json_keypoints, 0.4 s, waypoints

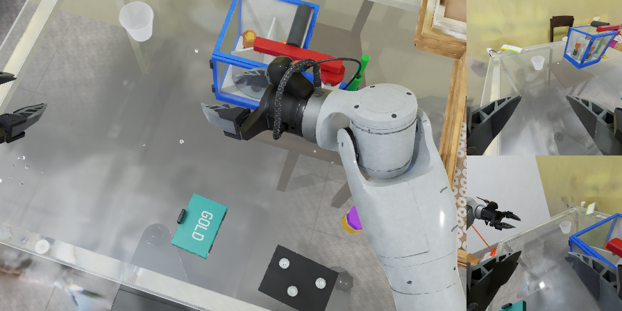R 428 67 209, 19 89 -43, 90 -33 -29, 79. L 355 404 154, 75 -32 -58, -40 -92 -1, 79. Camera 123 -42 834, 32 10 -94, 30 -95 0
{"right": {"points": [405.3, -39.2, 259.7, 383.2, 83.3, 223.0, 471.9, 50.8, 194.1]}, "left": {"points": [264.6, 442.2, 223.6, 334.7, 358.3, 153.8, 374.3, 448.8, 154.6]}}

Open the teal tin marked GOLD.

{"right": {"points": [378.7, -15.5, 205.6, 332.2, 99.0, 166.0, 415.2, 73.7, 118.6]}}
